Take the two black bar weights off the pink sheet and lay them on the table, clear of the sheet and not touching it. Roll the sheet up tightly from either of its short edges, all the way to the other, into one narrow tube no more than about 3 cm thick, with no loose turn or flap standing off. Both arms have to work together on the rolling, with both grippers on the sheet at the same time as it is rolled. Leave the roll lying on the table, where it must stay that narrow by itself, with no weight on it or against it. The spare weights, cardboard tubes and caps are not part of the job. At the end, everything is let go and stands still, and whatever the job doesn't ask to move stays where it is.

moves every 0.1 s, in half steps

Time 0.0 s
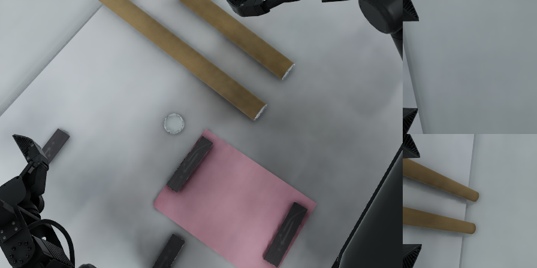C573 R513656379427559535543499590108e608645303 L403660295440530574578500563108e501651189

R495510478501486494460 L519510495494510499460
R490520459503472487460 L538520487490522498460
R489532445503468485460 L549526481489524499460e476484429
R487536436503468485471 L551528477489522499460e477482428
R491528451501478489487 L539522484490516500460
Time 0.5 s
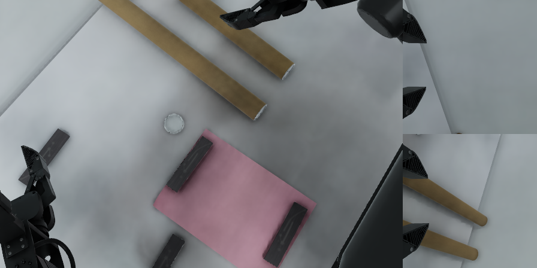C573 R510661368427565520521494597062e616641307 L412664292453537581587504549056e497648177

R491526451502480490494 L541524487492516499460
R486528439504474489500 L553528485490520498460
R489526445502478490500 L544526485492516499465
R490526446501478489500 L546524483492516499477
R488530438503474487500 L554528481490520498491
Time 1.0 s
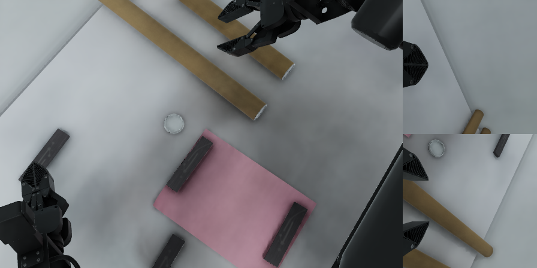C573 R507668355430571508501491600059e620637311 L424670288467543584594506534000e496645168

R487522449502478490500 L544524482492518499500
R485522447502476490500 L546524483492518499500
R483524441504472489500 L554528481490520498500
R488524450502478490500 L544524485493516498500
R488524450502478490500 L546524483492516499500
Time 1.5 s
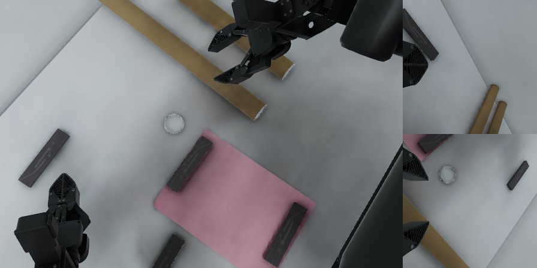C573 R504674341437577495480489597059e620633318 L435676284481549585598506519000e495641160

R486528442502474490500 L554528481490520498500
R486522452502478490500 L546524483492516499500
R486524452502478490500 L546524483492516499500
R484526443504474489500 L554528481492520499500
R488522450502478490500 L544524485492516499500
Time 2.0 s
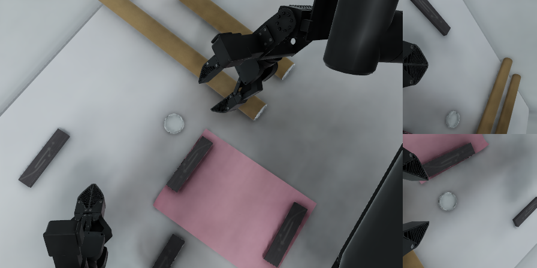C573 R501680327446583484459490591059e615630326 L448682280494556583600506503000e493637154

R486522452502478490500 L546526483490516498500
R487528446504474489500 L554526481490520498500
R488522453502478490500 L546524483492518499500
R485522453504478492500 L543524483492518499500
R484524449504476489500 L547524482492520499500
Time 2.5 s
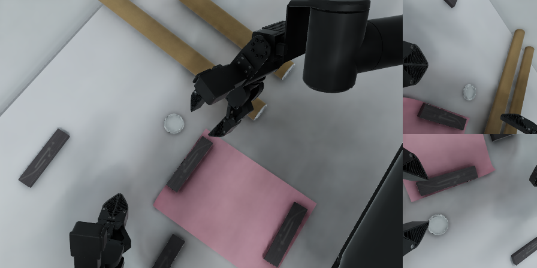C573 R498686315458588477441493580059e606629331 L459688276508562578599504486000e490633151

R487522449501478492500 L541522484492516499500
R487516462502480493500 L535520487493514498500
R491516466504482492500 L531516488494514499500
R488512469502484493500 L525514490494512499500
R491510476501486494500 L519512492494510499500
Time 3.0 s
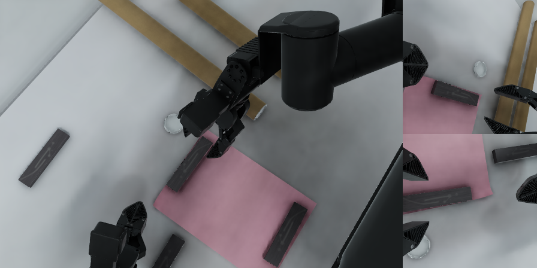C573 R496691305468591472428497569059e596628334 L468692273518566573596502474000e487630149

R493506485502490496500 L512508496496508501500
R496506488503490497500 L511508494496508501500
R496506488502488496500 L511508494496510498500
R496506488501488494500 L511508494494510499500
R493504488502488496500 L510506497496508501500
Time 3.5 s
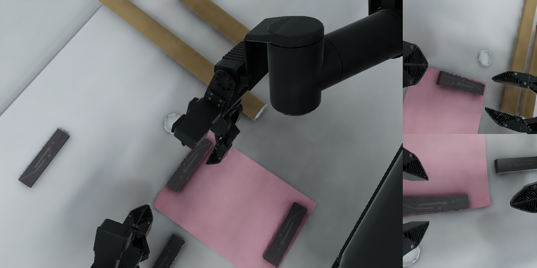C573 R495692301475592470421499562059e591627336 L471694271524568569594501466000e484630150

R494506487502488496500 L513506497496510501500
R497504490502490496500 L510506497497508500500
R497502497 L502504499
hold
hold
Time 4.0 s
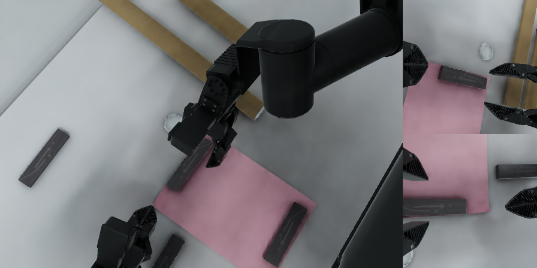C573 R494693300479593469418500558059e588627336 L472694271527569567593500462000e483630151

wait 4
R492518496 L507514515
R485536491 L512530531500498500500
R487548487 L519538539
R491550486 L516540536499496498500
R495546491 L509534524
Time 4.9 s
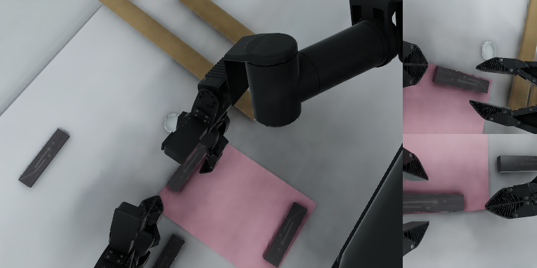C573 R491702298478593470418500557059e585630334 L475702278526570567593500464000e484635157

R501540494500498500500 L506528511
R503532497 L500524503
R504526499 L501520502
R503514497499500498460 L500518503
R503506497499500498460 L503518503
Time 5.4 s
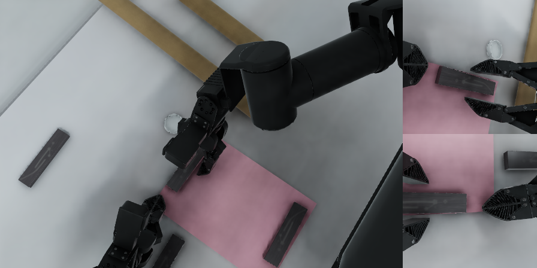C573 R491708298479593469417500556040e585631332 L475707279526569567593500464000e485637159

R502502496500500500469 L501512502
R502502499500500500487 L502512496
R502482499500500500489 L501510494
R503460497500500500489 L501510494
R511440504500500500489 L501510494
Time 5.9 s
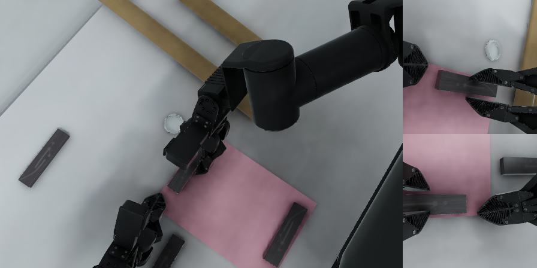C573 R492703297480593469417501556030e586630333 L475707279526569568593500464000e485637159

R522432511 L501510494
R513456510 L501510494
R532480510 L501510494
R557492513 L501510494
R572496516 L501510494
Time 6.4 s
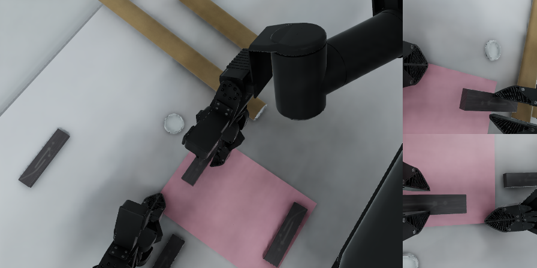C573 R502696300479593469417500556030e595626337 L475707279526569568593500464000e485637159

R571498511 L501510494
R573498513 L501510494
R575500513 L501510494
R552500509 L501510494
R552500509 L501510494
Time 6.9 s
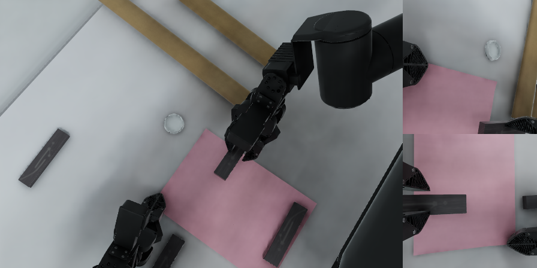C573 R518696302479593469417500556030e611618338 L475707279526569568593500464000e485637159

R560498510 L501510494
R577500515 L501510494
R552500509 L501510494
R552500509 L501510494
R563498511 L501510494
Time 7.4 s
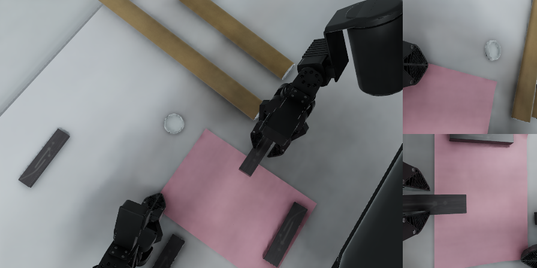C573 R532696305478593469418500557030e623606339 L475707279526569568593500464000e485637159

R578500516 L501510494
R553500511 L501510494
R554500510 L501510494
R562498509 L501510494
R579502518 L501510494
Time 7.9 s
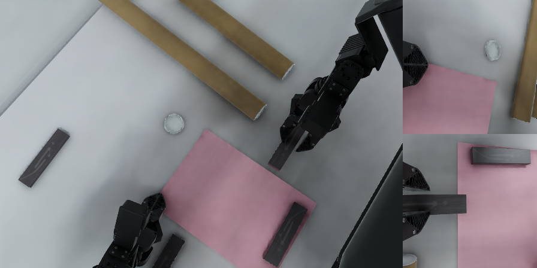C573 R547695307478592469418499557030e630587341 L475707279526569568593500464000e485637159

R570516513 L501510494
R560530510 L501510494
R546532506 L501510494
R527518504 L501510494
R513520503 L501510494
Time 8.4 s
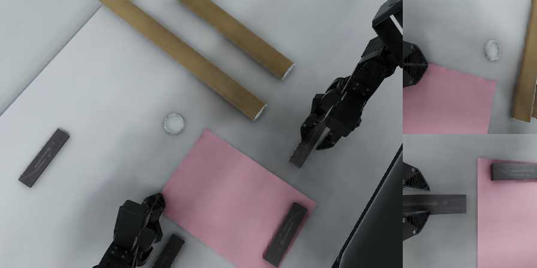C573 R557701310479593469417500557030e630579342 L475707279526569568593500464000e485637159

R501522502 L501510494
R502524499 L501510494
R500520497 L501510494
R503518497 L501510494
R503510497 L501510494
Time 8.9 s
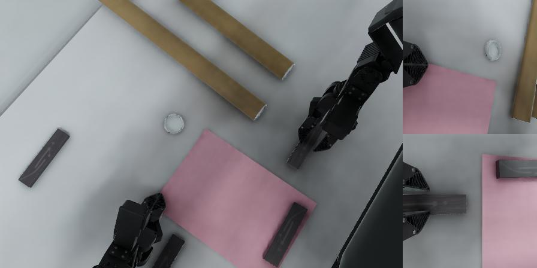C573 R558706310479593469418500557030e631584341 L475707279526569568593500464000e485637159

R502508499 L501510494
R499512498 L501510494
R500516500 L501510494
R502512499 L501510494
R502504499 L501510494
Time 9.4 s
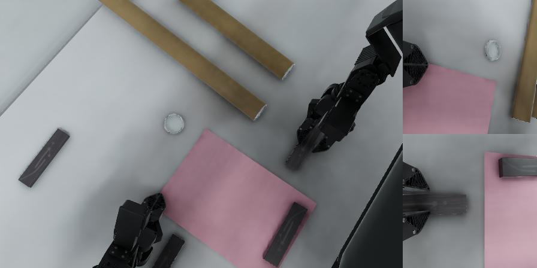C573 R557708310479593469418500557030e631586341 L475707279526569568593500464000e485637159

L501510494
L501510494
L501510494
L501510494
L501510494
L501510494
L501510494
L501510494
L501510494
L501510494
L501510494
L501510494
R502500499500500500517 L501510494
R502500499500500500517 L501510494
R498500501501500502514 L501510494
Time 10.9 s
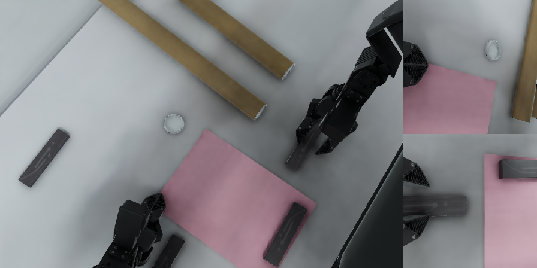C573 R558708309479593469417500557042e631586341 L475707279526569568593500464000e485637159

R497500503501500502505 L501510494
L501510494
L501510494
L501510494
L501510494
R499470498500498500513 L501510494
R499440496500496500513 L501510494
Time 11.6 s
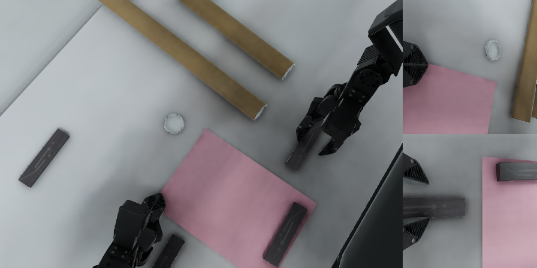C573 R558705308480593468417501556051e631584341 L475707279526569568593500464000e485637159

R488444473501496502510 L501510494
R481462451 L501510494
R479472437498496501500 L501510494
R478482432 L501510494
R479490427 L501510494
